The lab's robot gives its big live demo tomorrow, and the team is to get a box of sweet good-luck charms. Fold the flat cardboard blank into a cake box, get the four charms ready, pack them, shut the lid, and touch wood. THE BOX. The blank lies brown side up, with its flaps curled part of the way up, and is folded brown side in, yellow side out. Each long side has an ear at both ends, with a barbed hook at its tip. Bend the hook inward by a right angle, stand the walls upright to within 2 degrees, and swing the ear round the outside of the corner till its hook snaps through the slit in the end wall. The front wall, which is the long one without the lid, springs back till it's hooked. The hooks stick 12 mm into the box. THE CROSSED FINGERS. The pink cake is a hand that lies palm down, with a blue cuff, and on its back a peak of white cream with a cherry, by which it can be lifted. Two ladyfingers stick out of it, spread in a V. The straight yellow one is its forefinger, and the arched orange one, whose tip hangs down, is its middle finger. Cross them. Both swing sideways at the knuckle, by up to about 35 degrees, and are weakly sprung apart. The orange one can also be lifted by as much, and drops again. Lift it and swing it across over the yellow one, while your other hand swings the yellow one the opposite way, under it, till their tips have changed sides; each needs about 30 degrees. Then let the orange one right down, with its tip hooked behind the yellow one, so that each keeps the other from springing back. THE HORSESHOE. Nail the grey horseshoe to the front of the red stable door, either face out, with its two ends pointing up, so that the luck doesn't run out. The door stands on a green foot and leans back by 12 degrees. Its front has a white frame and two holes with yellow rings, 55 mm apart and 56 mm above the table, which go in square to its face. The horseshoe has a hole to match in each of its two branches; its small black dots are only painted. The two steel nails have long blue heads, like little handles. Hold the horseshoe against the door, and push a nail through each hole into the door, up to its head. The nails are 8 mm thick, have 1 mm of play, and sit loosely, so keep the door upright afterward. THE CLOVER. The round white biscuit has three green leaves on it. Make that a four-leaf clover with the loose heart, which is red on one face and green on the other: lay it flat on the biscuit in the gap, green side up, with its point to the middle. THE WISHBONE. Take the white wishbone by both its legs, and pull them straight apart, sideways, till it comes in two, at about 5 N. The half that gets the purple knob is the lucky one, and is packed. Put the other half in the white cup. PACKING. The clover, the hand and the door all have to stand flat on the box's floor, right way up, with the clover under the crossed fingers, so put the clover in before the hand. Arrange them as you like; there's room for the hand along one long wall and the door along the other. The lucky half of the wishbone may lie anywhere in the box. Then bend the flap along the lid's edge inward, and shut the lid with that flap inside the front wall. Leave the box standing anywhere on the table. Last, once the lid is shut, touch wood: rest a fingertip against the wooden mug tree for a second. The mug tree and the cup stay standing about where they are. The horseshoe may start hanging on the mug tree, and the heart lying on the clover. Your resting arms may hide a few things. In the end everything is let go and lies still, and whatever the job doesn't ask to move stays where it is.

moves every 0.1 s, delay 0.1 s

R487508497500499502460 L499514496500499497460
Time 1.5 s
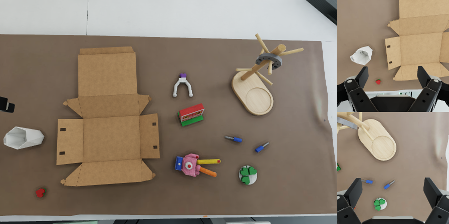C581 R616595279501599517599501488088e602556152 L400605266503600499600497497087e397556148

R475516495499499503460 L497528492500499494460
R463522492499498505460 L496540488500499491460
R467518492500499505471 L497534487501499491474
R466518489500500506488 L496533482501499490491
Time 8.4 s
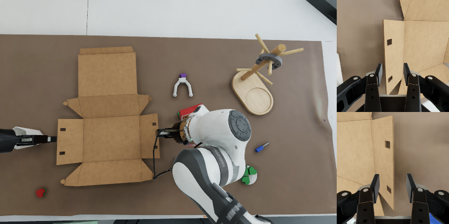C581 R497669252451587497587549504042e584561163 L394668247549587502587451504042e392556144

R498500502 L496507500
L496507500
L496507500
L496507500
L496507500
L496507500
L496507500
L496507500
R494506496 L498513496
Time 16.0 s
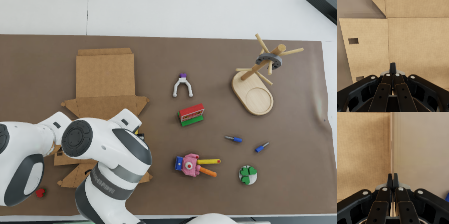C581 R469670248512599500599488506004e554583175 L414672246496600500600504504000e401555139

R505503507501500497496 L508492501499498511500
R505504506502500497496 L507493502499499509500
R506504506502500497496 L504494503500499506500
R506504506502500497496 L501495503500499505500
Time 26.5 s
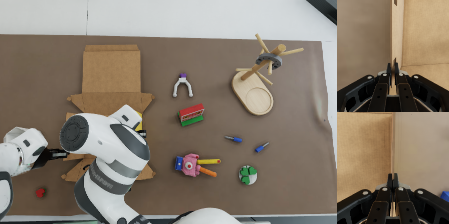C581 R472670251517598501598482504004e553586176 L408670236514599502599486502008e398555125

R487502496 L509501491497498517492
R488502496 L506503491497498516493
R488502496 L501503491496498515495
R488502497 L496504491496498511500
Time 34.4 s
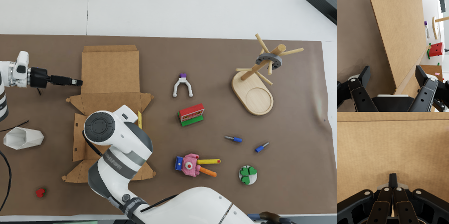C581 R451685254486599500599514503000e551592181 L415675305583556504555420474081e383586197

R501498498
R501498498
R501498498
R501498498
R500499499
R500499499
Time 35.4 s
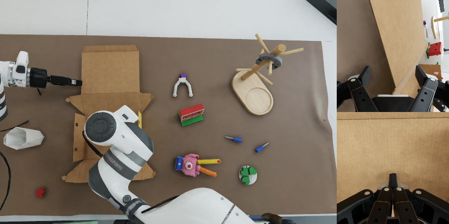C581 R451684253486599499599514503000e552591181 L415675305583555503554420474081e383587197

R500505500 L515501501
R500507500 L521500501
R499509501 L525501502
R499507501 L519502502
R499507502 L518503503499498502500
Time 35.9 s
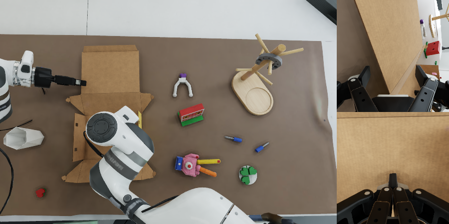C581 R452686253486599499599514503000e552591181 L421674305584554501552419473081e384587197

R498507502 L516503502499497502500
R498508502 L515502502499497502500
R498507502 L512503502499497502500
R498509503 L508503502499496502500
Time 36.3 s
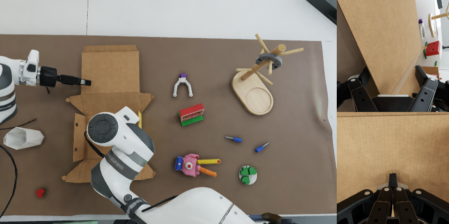C581 R452687253486599499599514503000e552591181 L425674305584554500552420472081e385587197

R498511503 L505503502499496502500
R497511503 L503502501499496502500
R497513503 L503502501499496502500
R497516503 L503502500498496501500
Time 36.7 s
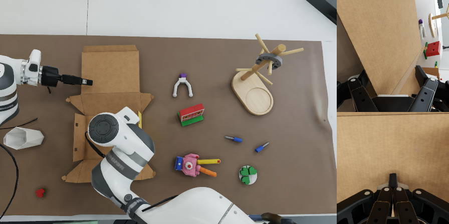C581 R452687253486599499599514503000e552591181 L426674305584555501553420472081e386587197

R497518503 L503502500498496501500
R498518503 L503502500499496501500
R498517503 L503502500499497501500
R498517503 L503502500499497501500
R498517503 L503502500499497501500
R498517503 L503502500499497501500
R498517503 L503502500499497501500
R498517503 L503502500499497501500
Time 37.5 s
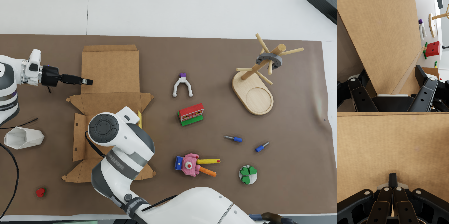C581 R452687253486599500599514503000e552591181 L426674305584555501553420472081e386587197

R498518503 L503501500499497501500
R498518503
R498517503 L500498499
R498517503 L498496498
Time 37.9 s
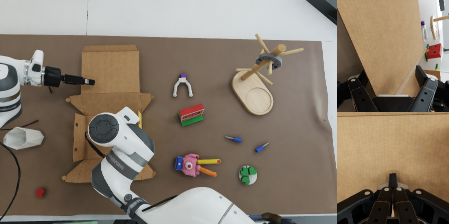C581 R452687253486599500599514503000e552591181 L427676306583555502554420474081e386587197

R498517503 L497496498
R498517503 L497496498
R498517503 L498496498
R498518503 L498496498
R498517503 L498496498
R498517503 L499496497
R498518503 L500497497
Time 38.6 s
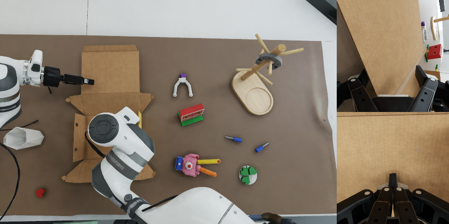C581 R452687253486599500599514503000e552591181 L427675306583556503554420475081e386586197

R498517503 L501498498
R498517503 L501499498
R498517503
R498517503
R498517503 L500488496
R498517503 L500476493
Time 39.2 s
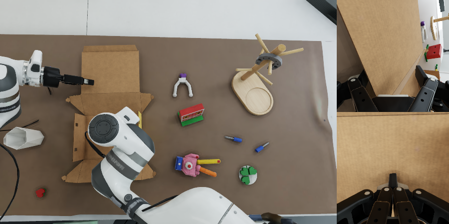C581 R452687253486599499599514503000e552591181 L427675306583556502554420475081e387585196

R498517503 L500467487
R498517503 L500462482
R498518502 L501462475
R498518502 L502461471
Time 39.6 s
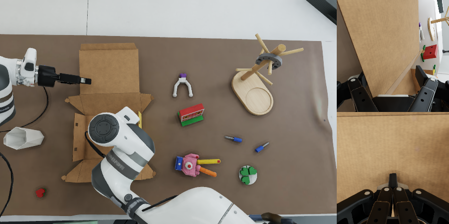C581 R452687253485599500599515503000e552591181 L426668304583556504555420475081e387581193

R498518502 L503463467
R498518502 L503465464
R498518502 L504468462
R498518502 L504471460
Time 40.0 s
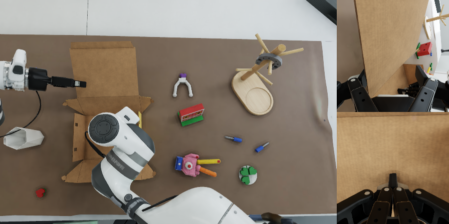C581 R452687253485599500599515503000e552591181 L426659298582557505556421475081e388574185

R498518502 L505475462499502499500
R499518502 L506479464499503498500
R499518503 L506482467499503498500
R499518503 L507485469499503498500
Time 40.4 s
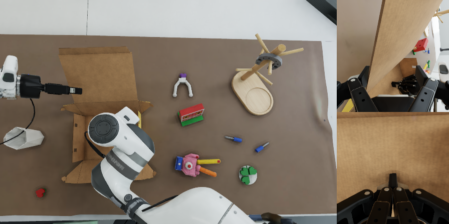C581 R451687253485599500599515503000e552591181 L426653290582557505557421475082e390568177

R499518503 L507486470499503498500
R499518503 L507487470499503498500
R499518503 L507489475499504498500
R500518503 L507490476500504498500
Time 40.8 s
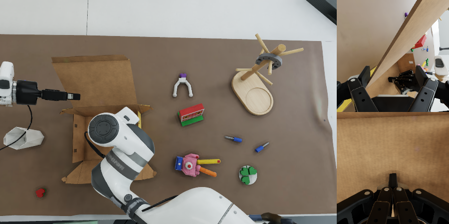C581 R451687253485599499599515503000e552591181 L426651284582558505557421476082e390565172

R500518503 L507491477500504498500
R500518503 L507492478500504498500
R500518503 L507492481500504498500
R500518504 L507492481501504498500
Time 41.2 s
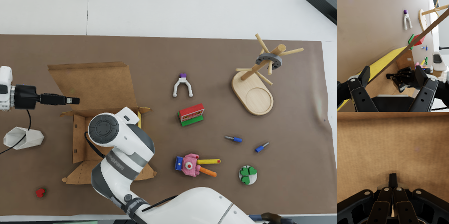C581 R451687253485599499599515503000e552591181 L426650281582558505557421477082e391563169

R500518504 L507492482501504498500
R500518504 L507492481501504498500
R500518504 L507492482501504498500
R500518504 L507493483501504498500
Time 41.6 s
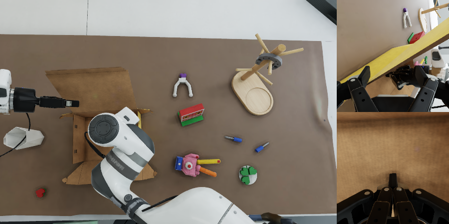C581 R451687253485599499599515503000e552591181 L426650278582558505557421477082e391562167

R500518504 L507493486501504498500
R500518504 L507493488501504498500
R500518504 L507494490501504498500
R500518504 L507494491502504498500
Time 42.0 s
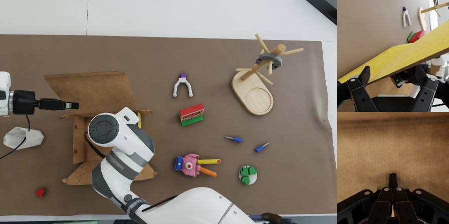C581 R451687252485599499599515503000e552591181 L426650277582558505557421477082e391562166

R500518504 L507494491502504498500
R500518504 L507494491502504498500
R500518504 L507494491501504498500
R500518504 L507494491501504498500
R500518504 L507494492501504498500
R500518504 L507494492501504498500
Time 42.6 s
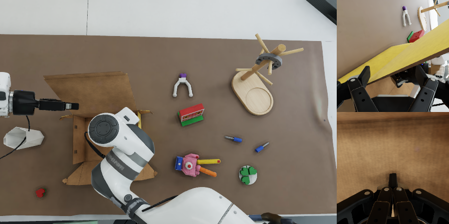C581 R451687252485599499599515503000e552591181 L426650276582558505557421477082e391562165

R500518504 L507494492501504498500
R500518504 L507494493500503498500
R500518504 L501494500500503498500
R500518504 L496494508500503498500
R500518504 L487492510500503498500
R500518504 L478491512500503498500
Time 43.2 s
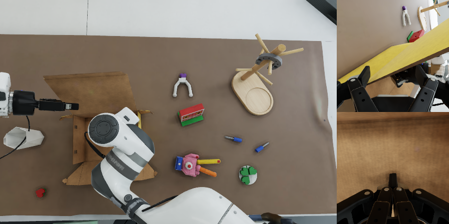C581 R451687252485599499599515503000e552591181 L426649276582557505557421476082e391562165

R500518504 L469491512500503498500
R500517504 L462494513500503499500
R500517504 L458498511500503500500
R500517504 L455502510500504501500
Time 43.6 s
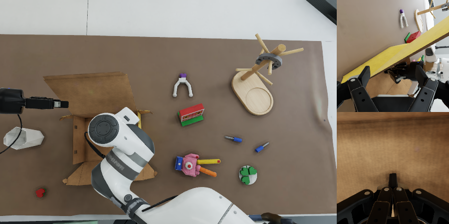C581 R451687252485599499599515503000e552591181 L419645277583555506555420476082e390562166

R500517504 L455507507499504503500
R500517504 L455511504499504504500
R500517504 L459518498496502509500
R500517504 L463524493494499514500
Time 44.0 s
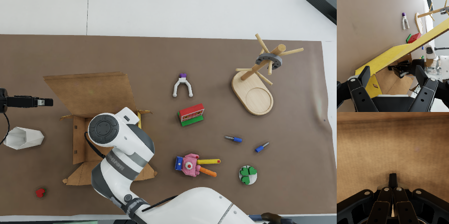C581 R451687252485599499599515503000e552591181 L408644278583555507555420478082e387563167

R500517504 L470528489492496518500
R500517504 L475530487490492521500
R500517504 L480530482489489523500
R500517504 L483527479489488524500
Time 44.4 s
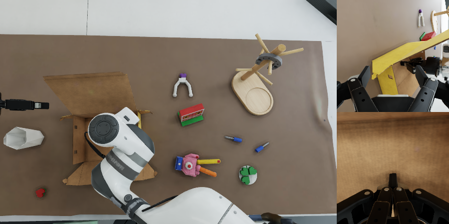C581 R451687252485599499599515503000e552591181 L400651276575566508567427486082e387562165

R500517504 L483525477490488524460
R500517504 L483524476490489524460
R500517504 L486517482493492518460
R500517504 L487516485494493516460
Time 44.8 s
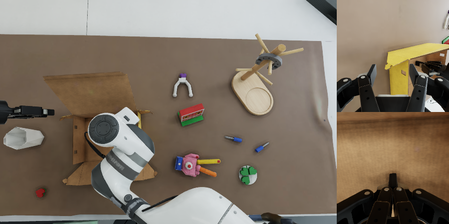C581 R451687252485599499599515503000e552591181 L396659270559581508581441503054e390559159

R500517504 L487517488494494515460
R500517504 L487517490494494515461
R500517504 L491516494496496512478
R500517504 L495513498497498510494
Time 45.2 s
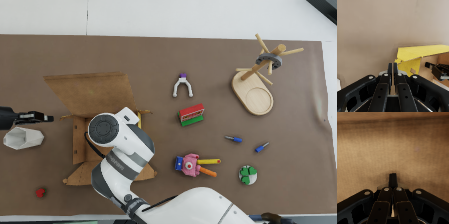C581 R451687252485599499599515503000e552591181 L395664266549587508586450512003e392558155

R500517504 L496511500498500508500
R500517504 L496510501499500507500
R500517504 L496509502499501506500
R500517504 L496510502499501506500
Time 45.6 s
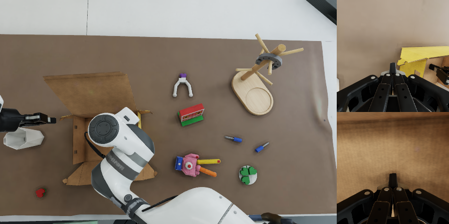C581 R451687252485599499599515503000e552591181 L395667265547588508587453514000e392558155

R500517504 L495508503499501506500
R500517504 L495506504499501506500
R500517504 L494504505499501505500
R500517504 L494503505499501505500
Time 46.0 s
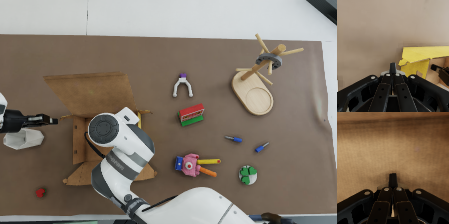C581 R451687252485599499599515503000e552591181 L396669265546589507587454514000e392558155

R500517504 L493503505499501505500
R500517504 L493503505499501505500
R500517504 L493503505499501505500
R500517504 L493502505499501505500
R500517504 L495502505499501504500
R500517504 L497501505499500503500
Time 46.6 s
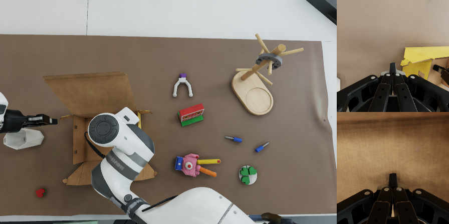C581 R451687252485599499599515503000e552591181 L395669264544590507588456514000e392558155

R500517504 L497501505
R500517504 L497501505
R500517504 L497500505
R500517504 L497500505
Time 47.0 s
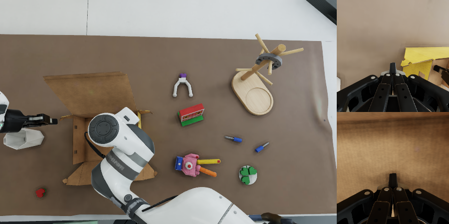C581 R451687252485599499599515503000e552591181 L395669265543590507589456515000e393558155

R500517504 L498500505
R500517504 L498500505
R500517504 L498500505
R500517504 L498500505
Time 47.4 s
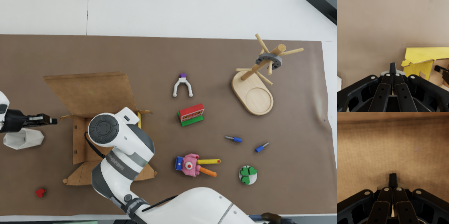C581 R451687252485599499599515503000e552591181 L395669265542590507589457515000e393558155

R500517504 L498501504
R500517504 L499502503
R500517504 L499502502
R500517504
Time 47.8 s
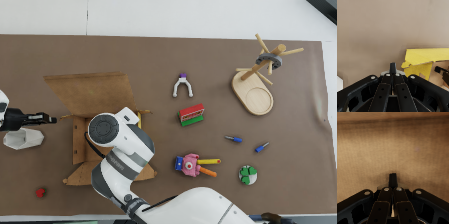C581 R451687252485599499599515503000e552591181 L394669266542591507590458514000e392558156

R500517504
R500517504
R500517504 L500499498
R500517504 L500499498
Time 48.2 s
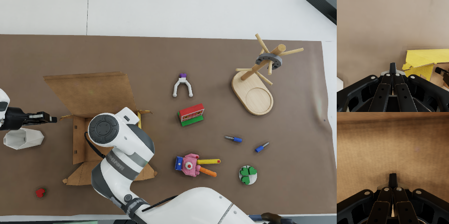C581 R451687252485599499599515503000e552591181 L394670266542591507590458515000e392558157

R500517504 L501499498
R500517504 L501499498
R500517504 L506499499
R500517504 L511500499
R500517504 L511500499
R500517504 L512500500
R500517504 L511500501
R500517504 L510500502
